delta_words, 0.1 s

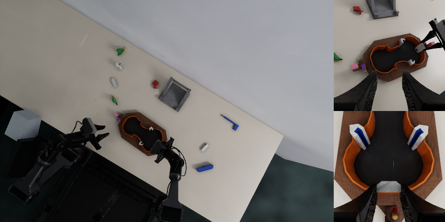R -50 1255 -100, -41 86 29, 56 0 83, 33. L -319 1061 -12, 65 73 21, 54 -25 -80, 38. Camera 1314, -1 100 8, 100 1 0

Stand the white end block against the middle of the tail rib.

R right 0 tipaway 0 open 18 L right 0 tipaway 0 close 1
